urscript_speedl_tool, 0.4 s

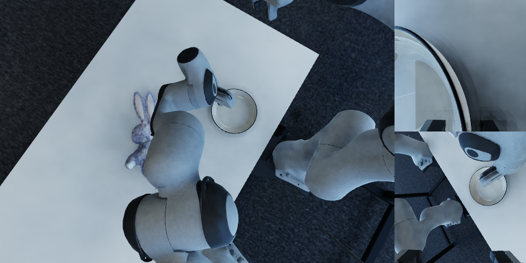R 157 483 354, 31 81 -51, -26 58 77, 55. L 81 893 252, 37 90 -24, -75 45 50, 27. Camera 918, 1 99 14, 100 -1 0

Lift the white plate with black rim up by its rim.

speedl(in_tool([0.000, 0.000, 0.000, 0.00, 0.00, 0.00]), a=5) # right
rq_move(75) # right
speedl(in_tool([-0.001, -0.001, -0.002, 0.01, 0.00, 0.00]), a=5) # left
rq_move(255) # left
